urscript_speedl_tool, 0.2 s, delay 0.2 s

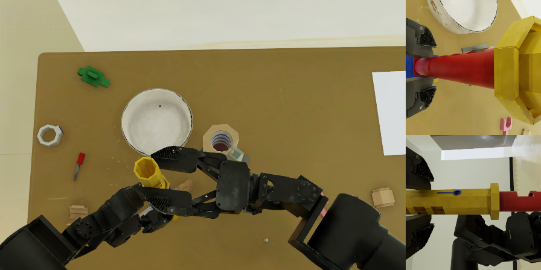R -87 820 157, -99 0 13, -13 0 -99, 35. L -89 1079 158, 58 70 42, 58 1 -81, 28. Camera 1156, 0 96 27, 100 0 0

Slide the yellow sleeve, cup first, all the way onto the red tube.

speedl(in_tool([0.000, 0.000, 0.000, 0.00, 0.00, 0.00]), a=5) # right
rq_move(255) # right
speedl(in_tool([0.007, -0.001, 0.001, 0.00, 0.00, 0.00]), a=5) # left
rq_move(132) # left
